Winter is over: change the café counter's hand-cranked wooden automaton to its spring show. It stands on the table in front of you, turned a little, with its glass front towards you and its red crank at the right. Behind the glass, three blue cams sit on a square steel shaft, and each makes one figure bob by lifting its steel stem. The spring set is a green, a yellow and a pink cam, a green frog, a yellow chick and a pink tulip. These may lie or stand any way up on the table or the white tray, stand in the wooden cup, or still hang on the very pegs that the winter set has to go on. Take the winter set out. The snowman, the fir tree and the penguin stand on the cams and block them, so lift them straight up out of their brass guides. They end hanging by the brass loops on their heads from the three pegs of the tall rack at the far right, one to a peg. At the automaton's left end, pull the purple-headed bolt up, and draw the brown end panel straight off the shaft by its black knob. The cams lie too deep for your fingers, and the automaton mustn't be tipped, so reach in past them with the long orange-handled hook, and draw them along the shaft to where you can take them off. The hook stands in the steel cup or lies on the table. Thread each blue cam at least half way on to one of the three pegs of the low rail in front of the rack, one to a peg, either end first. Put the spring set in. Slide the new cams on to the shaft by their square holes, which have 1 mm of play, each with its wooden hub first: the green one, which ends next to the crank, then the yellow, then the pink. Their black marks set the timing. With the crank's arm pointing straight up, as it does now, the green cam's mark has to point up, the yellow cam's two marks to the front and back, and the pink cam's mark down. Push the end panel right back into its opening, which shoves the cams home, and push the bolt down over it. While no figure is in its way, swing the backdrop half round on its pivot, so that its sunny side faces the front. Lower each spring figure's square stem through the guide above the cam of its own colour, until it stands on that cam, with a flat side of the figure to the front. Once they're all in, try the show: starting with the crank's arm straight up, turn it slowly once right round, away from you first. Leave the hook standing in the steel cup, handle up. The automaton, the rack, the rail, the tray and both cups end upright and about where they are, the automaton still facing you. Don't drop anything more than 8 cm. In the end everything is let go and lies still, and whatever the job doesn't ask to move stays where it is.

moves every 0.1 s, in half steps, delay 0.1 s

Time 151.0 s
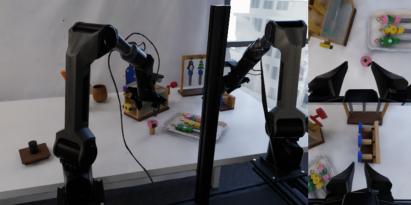C523 R577607531472585546592510537027 L492606480509595530587507452066

L513516479474498496500
L504510491488500499500
L499506498
L496504501
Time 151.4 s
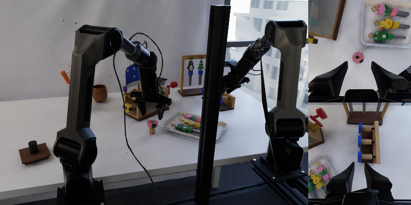C523 R577607531472585546592510537027 L495608476511598516588498453066

L496504501
L496504501
L496502501
L496502501
hold
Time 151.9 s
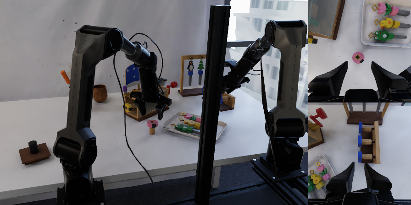C523 R577607531472585546592510537027 L495608476511598515588498453066

hold
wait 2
L501514506
L499528512
L501540515
